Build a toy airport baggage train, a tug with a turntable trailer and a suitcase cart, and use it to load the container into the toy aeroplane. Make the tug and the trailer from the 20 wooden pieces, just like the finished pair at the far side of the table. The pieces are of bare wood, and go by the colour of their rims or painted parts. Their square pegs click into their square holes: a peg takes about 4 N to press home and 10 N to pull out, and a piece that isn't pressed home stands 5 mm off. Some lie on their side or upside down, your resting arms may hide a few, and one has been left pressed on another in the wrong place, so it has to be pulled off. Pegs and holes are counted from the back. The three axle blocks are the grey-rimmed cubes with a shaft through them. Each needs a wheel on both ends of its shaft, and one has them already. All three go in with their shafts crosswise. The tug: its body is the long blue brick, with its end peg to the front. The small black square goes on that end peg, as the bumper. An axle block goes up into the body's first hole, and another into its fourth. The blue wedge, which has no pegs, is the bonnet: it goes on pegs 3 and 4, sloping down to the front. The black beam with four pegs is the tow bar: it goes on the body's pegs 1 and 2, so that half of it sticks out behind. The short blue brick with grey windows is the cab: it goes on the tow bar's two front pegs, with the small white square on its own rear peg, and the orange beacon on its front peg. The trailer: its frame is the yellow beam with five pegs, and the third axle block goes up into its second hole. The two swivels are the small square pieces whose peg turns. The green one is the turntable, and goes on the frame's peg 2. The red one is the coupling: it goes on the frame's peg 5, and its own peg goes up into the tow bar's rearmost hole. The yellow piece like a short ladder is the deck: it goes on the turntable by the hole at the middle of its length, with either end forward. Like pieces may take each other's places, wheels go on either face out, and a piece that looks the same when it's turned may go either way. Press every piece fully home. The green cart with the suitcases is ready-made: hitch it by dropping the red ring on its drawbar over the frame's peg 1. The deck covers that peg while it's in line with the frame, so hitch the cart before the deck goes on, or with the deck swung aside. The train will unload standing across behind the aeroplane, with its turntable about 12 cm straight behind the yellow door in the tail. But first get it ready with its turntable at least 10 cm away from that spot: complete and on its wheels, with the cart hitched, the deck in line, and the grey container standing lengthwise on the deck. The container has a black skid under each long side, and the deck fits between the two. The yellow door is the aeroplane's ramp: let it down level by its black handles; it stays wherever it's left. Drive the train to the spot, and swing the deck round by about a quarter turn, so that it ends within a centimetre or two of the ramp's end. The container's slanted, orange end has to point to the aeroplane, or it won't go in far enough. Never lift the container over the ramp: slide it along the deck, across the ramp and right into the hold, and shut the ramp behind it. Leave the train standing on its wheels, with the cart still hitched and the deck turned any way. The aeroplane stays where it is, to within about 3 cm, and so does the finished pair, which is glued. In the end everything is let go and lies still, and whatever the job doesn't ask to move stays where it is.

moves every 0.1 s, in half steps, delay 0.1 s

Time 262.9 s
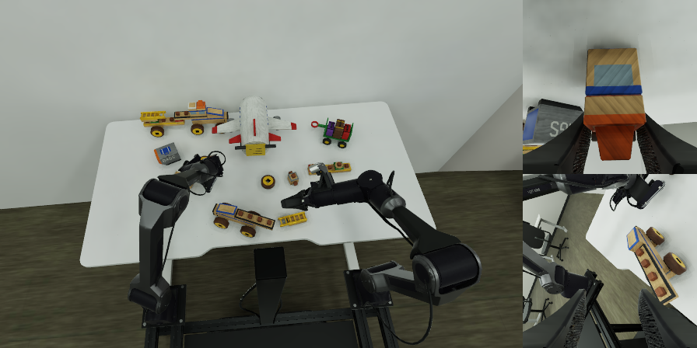C561 R515694337411545501539577550045 L424742384433571521468497405038

L498478501
L499480503
L499482503504498499461
L499484503504498499461
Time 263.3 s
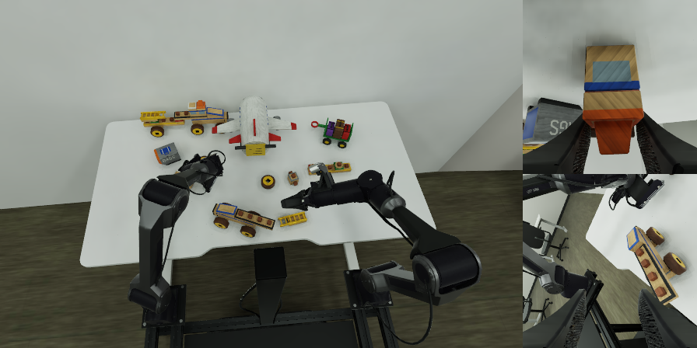C561 R515694337411545501539577550045 L424741384432571520468496405031

L498484501504498499470
L498484501503498501470
L498488501503498501470
L498494501
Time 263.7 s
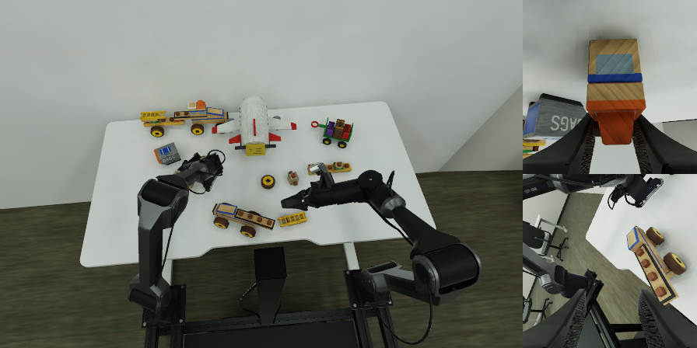C561 R515694337411545501539577550045 L424740384432571520468497405030

L501496502
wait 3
L501510497499500498490
L501520494496500498490
L502526492
L502526492
L502530492494500499490
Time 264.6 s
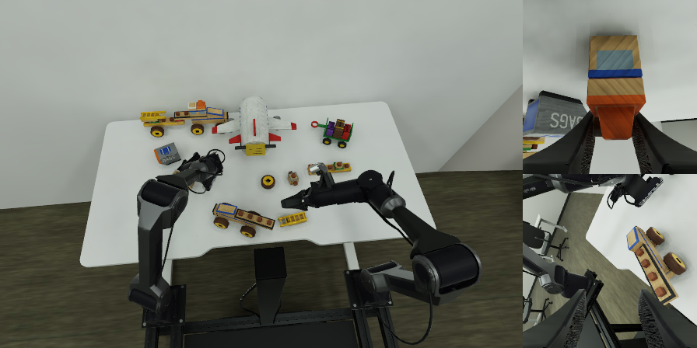C561 R515694337411545501539577550045 L424739384432571520469498405030

L501534490493502497490
L501536490492502498490
L499542488492500498490
L498540487492500498490
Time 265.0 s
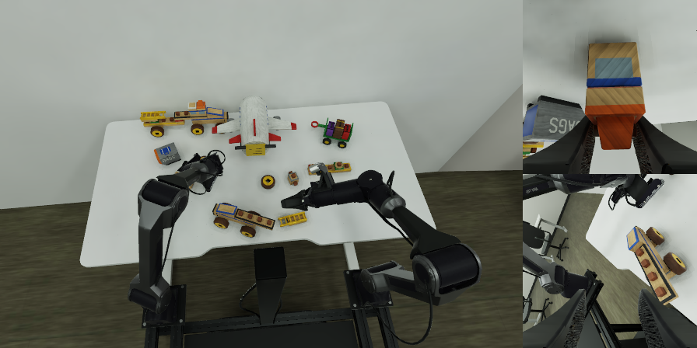C561 R515694337411545501539577550045 L425741384433571520469497405030

L499536488492500498490
L499534488492502498490
L502534489493502500490
L501534490493502500490
L499534488492502498490
L499534488492500498490
L502532489494502499490
L501532490494502499490
L502536489491502501490
L503538486491502504490
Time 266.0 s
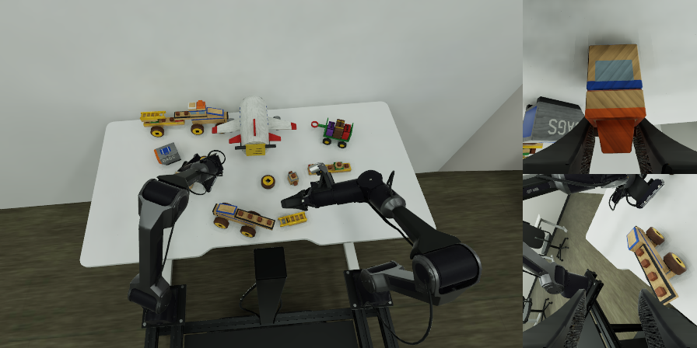C561 R515694337411545501539577550045 L424741384433571520469497405030

L504542485490502507490
L503546483488502508490
L502546484489502505490
L502546484487502502490
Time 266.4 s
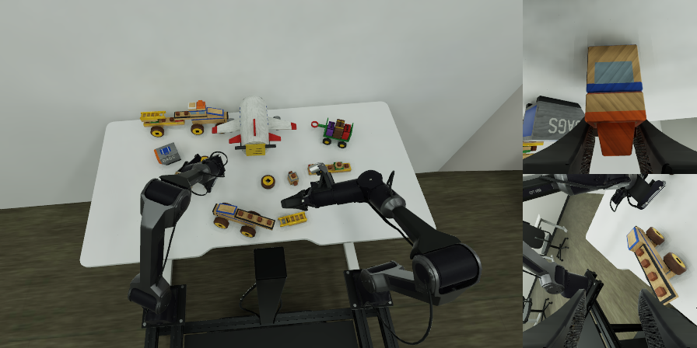C561 R515694337411545501539577550045 L425741384430568520469496405030

L502544484488502501490
L502544484487502499490
L502544484487502499490
L502546484487502499490
L503546483487502499490
L503546483489502498490
L501514497496504501490
L498484508501504502490
L500488507501504502514
L501494504500502500514
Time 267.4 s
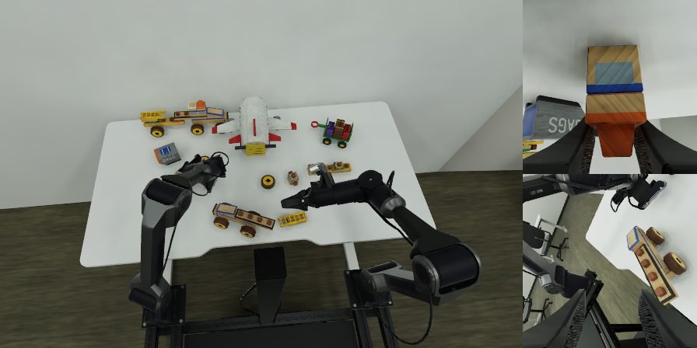C561 R515694337411545501539577550045 L425741384429568520470496405031

L501494504500502500511
L499494506
L501494504
L501492504
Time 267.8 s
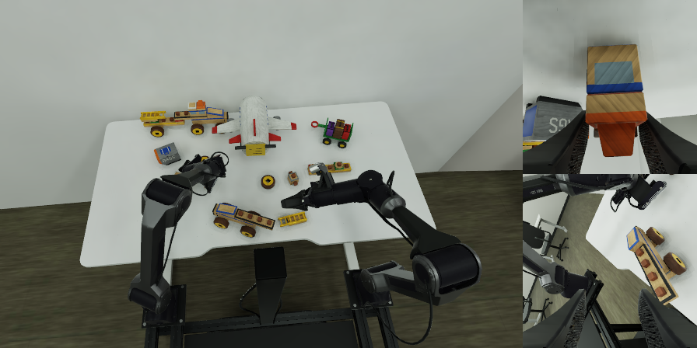C561 R515694337411545501539577550045 L425741384429568520469495405043

L518478498
L534464490
L529468490
L519480492
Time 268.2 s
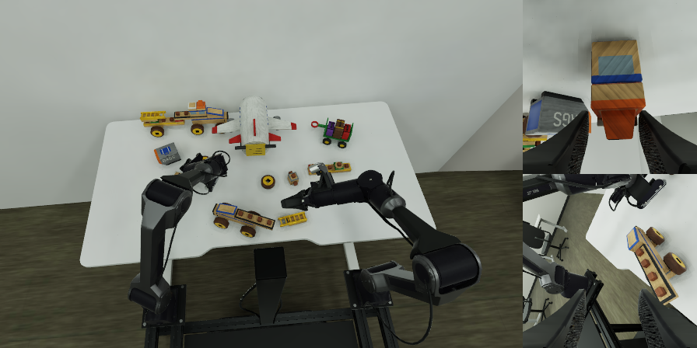C561 R515694337411545501539577550045 L427738384429568520469496405043

L507490496
L502494496
L503494498
L503494498
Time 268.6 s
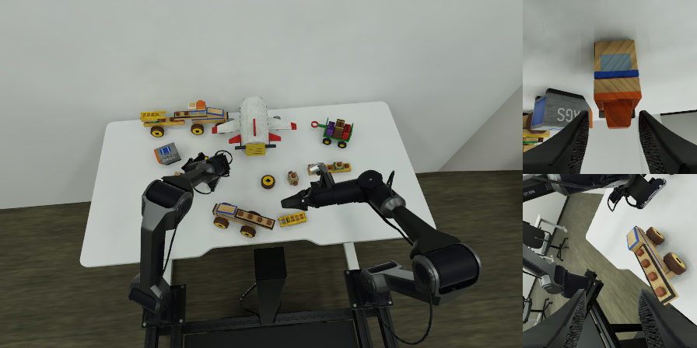C561 R515694337411545501539577550045 L428737383429568520469496405043

L503496498
hold
hold
hold
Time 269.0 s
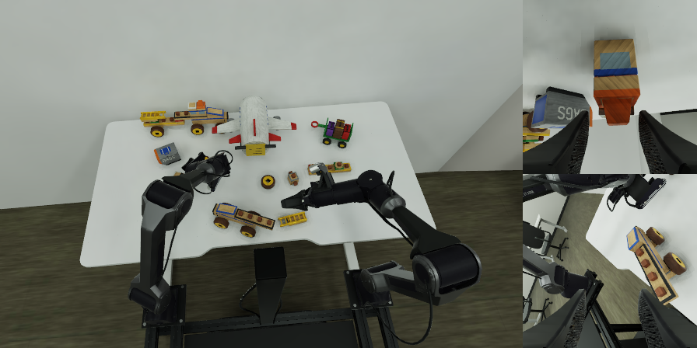C561 R515694337411545501539577550045 L429737383429568520469496405043

hold
L498472501501500497500
L498446504501502494500
L491446501493502483500
L482460498484502472500
L477484494477502465500
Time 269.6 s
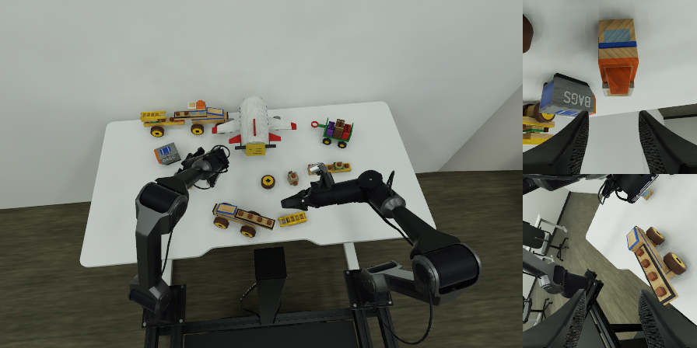C561 R515694337411545501539577550045 L429729383433572520467496406043

L478500495476504461500
L486508500480506458462
L490510507484508458462
L493508512489510457477
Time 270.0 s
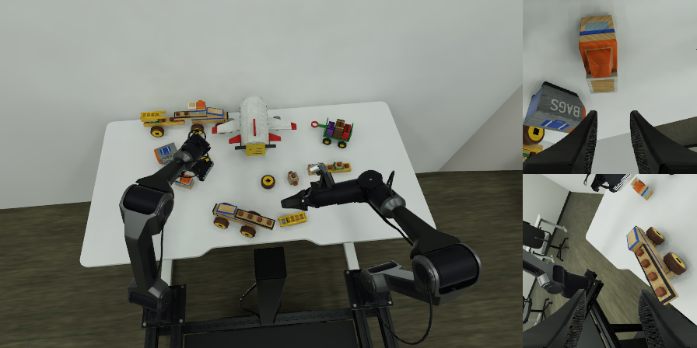C561 R515694337411545501539577550045 L425727382450586509466490406018

L495508518492512455500
L496510519498512461500
L497512521502510470505
L498512523505508475505
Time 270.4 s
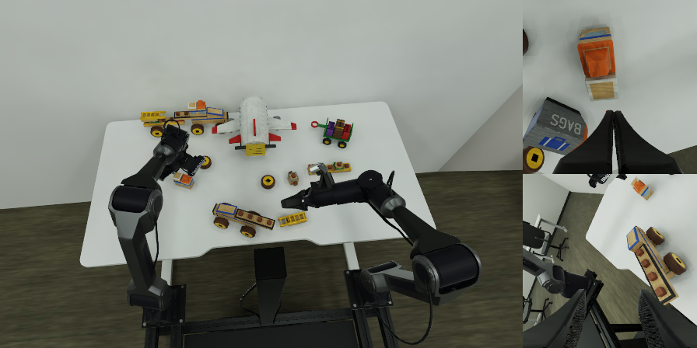C561 R515694337411545501539577550045 L422728382471596504460492409001

L500508519505504482500
L501506516505502489500
L499506513
L498504511
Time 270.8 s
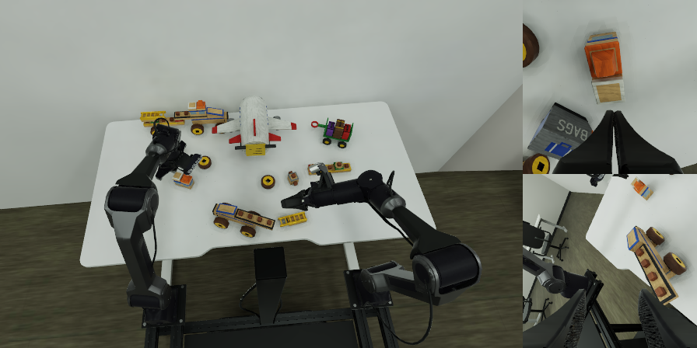C561 R515694337411545501539577550045 L422729384480598505457496410001

L498504511
L497506509
L498504508
L499504506
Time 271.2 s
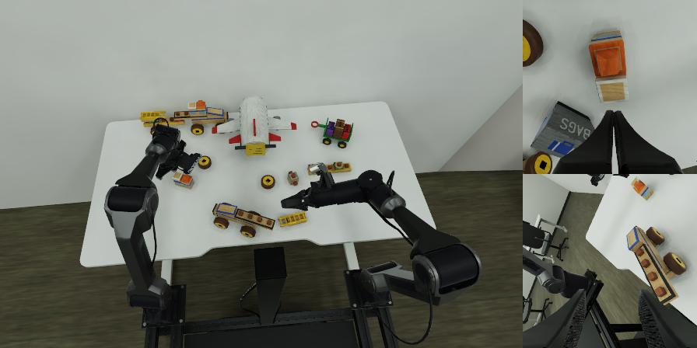C561 R515694337411545501539577550045 L422729385480598507457498410001

L498504501
L500504500
L500504500
hold
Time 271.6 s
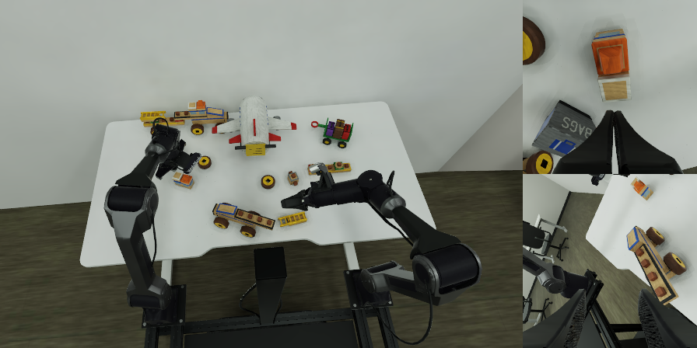C561 R515694337411545501539577550045 L422729385480598508457498410001

hold
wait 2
L502524496497502499500
L504544495
L503544493
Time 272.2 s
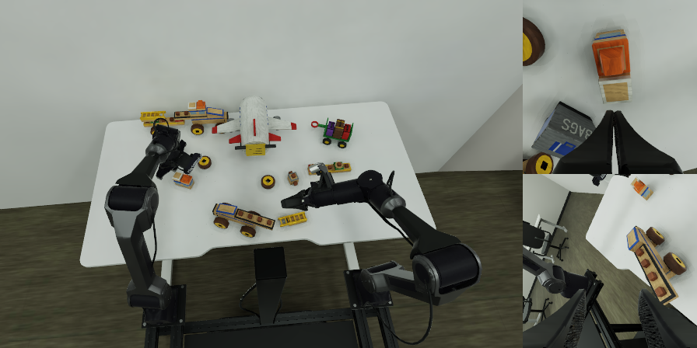C561 R515694337411545501539577550045 L422731385481598508457499410001

L502534492
L498522494
L499522488496498501500
L498530482491498501500
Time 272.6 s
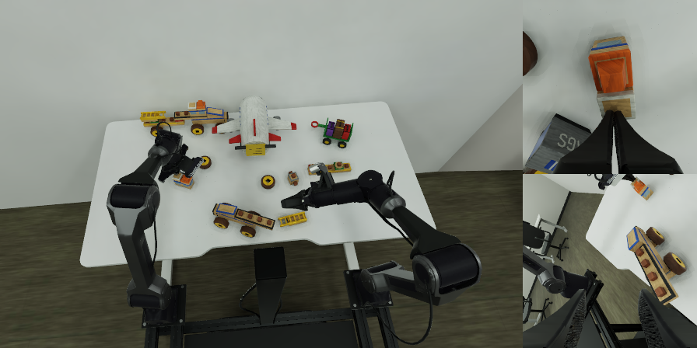C561 R515694337411545501539577550045 L423736385481598507456498410001

L498524482493498500500
L497530481491498501500
L496538476488498501500
L497540473487498502500
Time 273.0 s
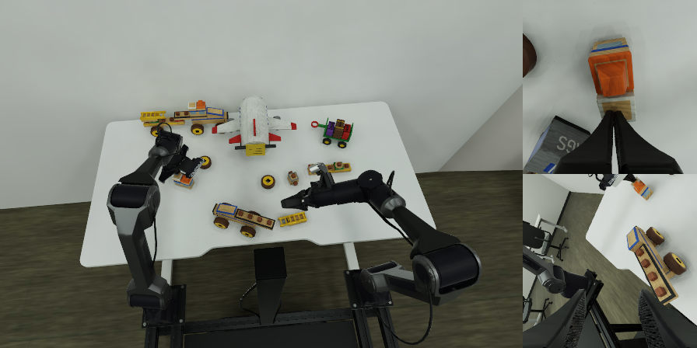C561 R515694337411545501539577550045 L423736385481598507456498410001

L495538474487498502500
L496540472487496502500
L495542470486496500500
L495546467484496501500
L496550464482498502500
L496550464482498502500
L496550464482498502500
L496550464484498501500
L494550466484498501500
L494550466482498502500
L495548467484498501500
L494548466484498501500
L494550466482498502500
L495518482491498501500
L498484497501500502500
L497472495
L498460494
L498464494
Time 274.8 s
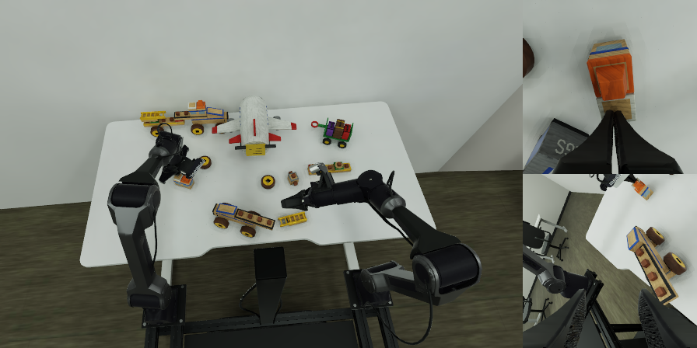C561 R515694337411545501539577550045 L423736385481598507456498410001

L498472494
L498484494
L498488494
L498488494
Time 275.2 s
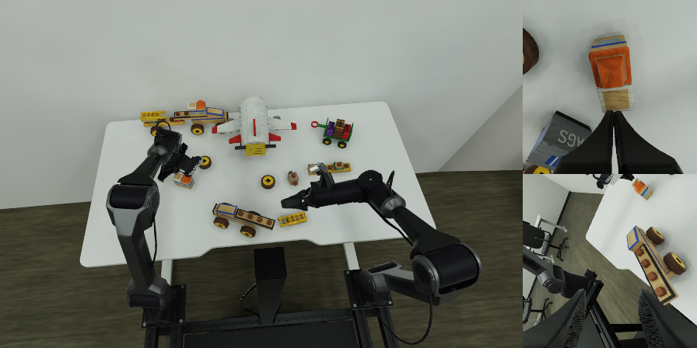C561 R515694337411545501539577550045 L423734385481598507456498410001

L498488494
L499490496
L499494498
hold
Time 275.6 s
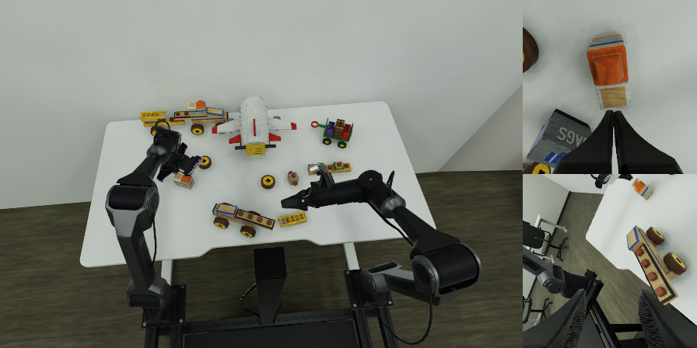C561 R515694337411545501539577550045 L423733384481598507456498410001

hold
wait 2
R500514500494500492500
R500528500491500482500
R507548510486502468500
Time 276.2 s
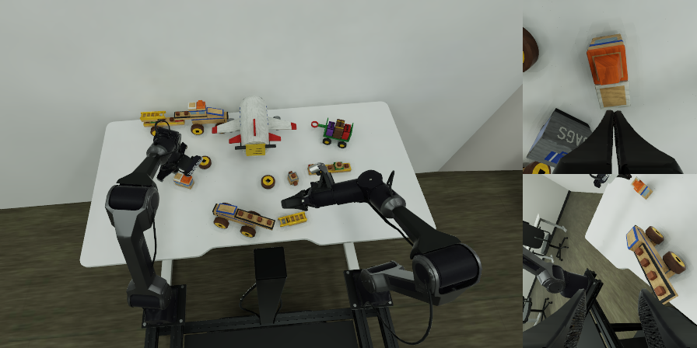C561 R516695337411546501541577549045 L423733384481598507456498410001

R516566521485504459500
R524574532486508454500
R529578536488508453500
R531578544491510453500
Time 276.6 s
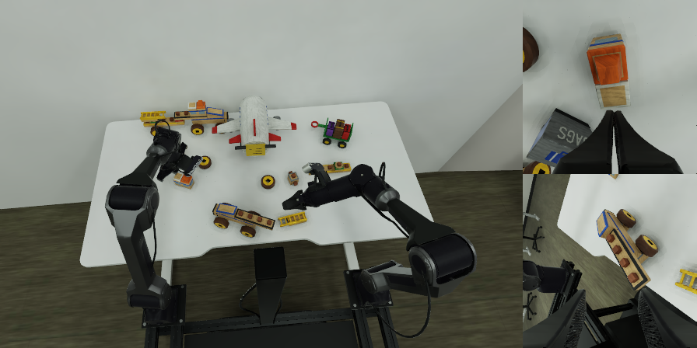C561 R519706340425566498560568542045 L423733384481598507456498410001

R535576549494512451500
R536572555500512452500
R535568561502512453500
R524548547505510468500
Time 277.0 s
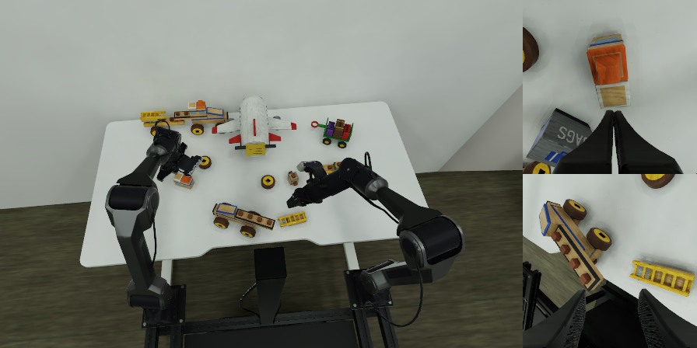C561 R524716346443582498576554537045 L423733384481598507456498410001

R523544552509510470500
R524546561512510468500
R518538556510510472500
R516538561515510471500
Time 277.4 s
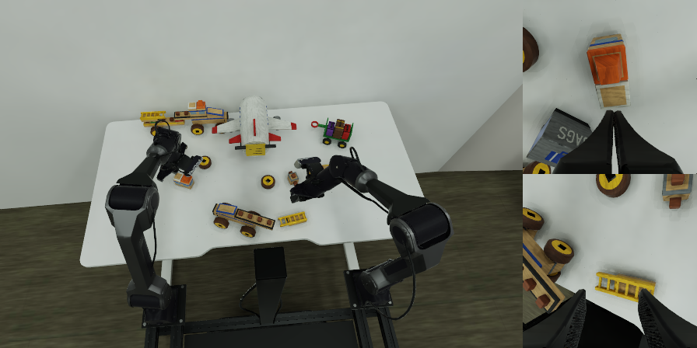C561 R528724354458591504586538535045 L423733384481598507456498410001

R513540570517508472500
R509534568518506476500
R504534574522506476500
R498532573524504479500
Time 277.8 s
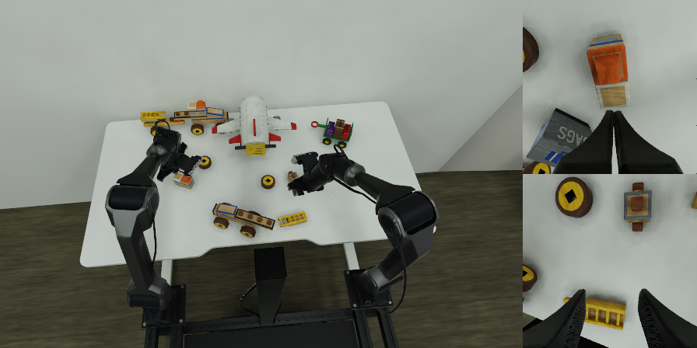C561 R530730364473596512592522534045 L423733384481598507456498410001

R494528574524504482500
R495520558520504487500
R490518547516502492500
R486518540513500494500
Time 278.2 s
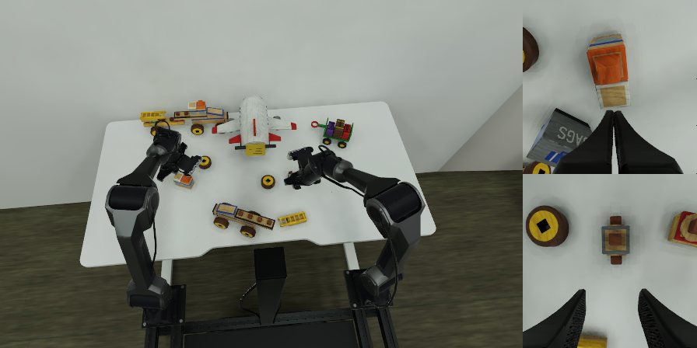C561 R531735374484596523594508533045 L423733384481598507456498410001

R483516535512498497500
R484514530511498498500
R486510526511498498500
R487510523509500499500
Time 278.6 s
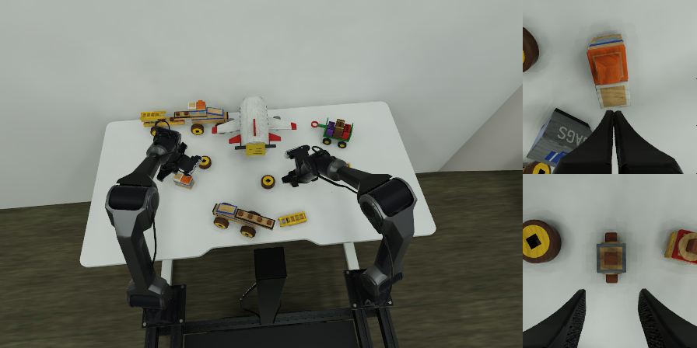C561 R530738378487596526594504534045 L423733384481598507456498410001

R487508523509500499500
R485510524509500499500
R485508522509498499500
R487504516507498500500
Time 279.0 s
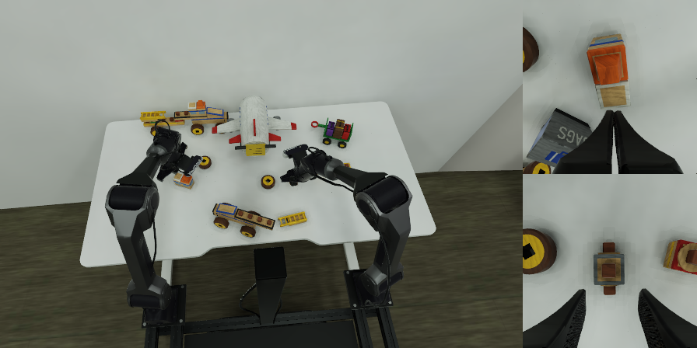C561 R529740381488595529594501534045 L423733384481598507456498410001

R488502510
R488500508
R488500508
R490500507
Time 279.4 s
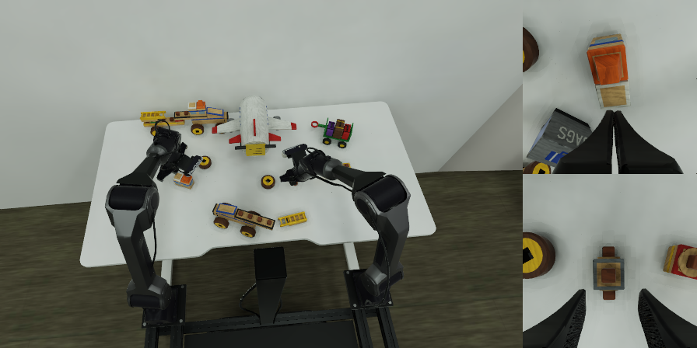C561 R529740381488595530594501534045 L423733384481598507456498410001

R492500506
R495500503
hold
hold
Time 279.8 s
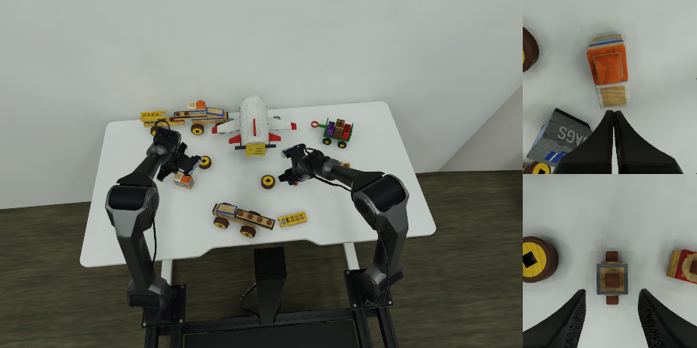C561 R528740382488594531594501535045 L423733384481598507456498410001

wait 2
R500516507
R499528513
R500532514
R499522510
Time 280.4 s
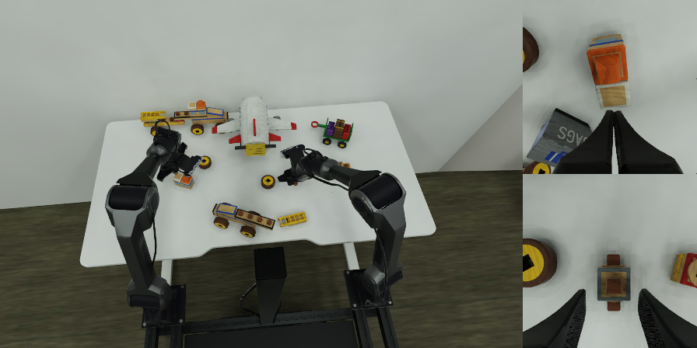C561 R527743383488594531594501535045 L423733384481598507456498410001

R502518511
R502516511
R502516511
R504516509
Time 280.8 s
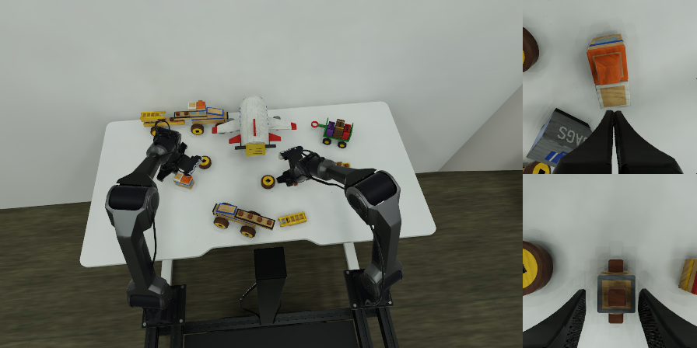C561 R527746384487594531593501536045 L423733384481598507456498410001

R504516509
R504516509
R506512508
R507506507
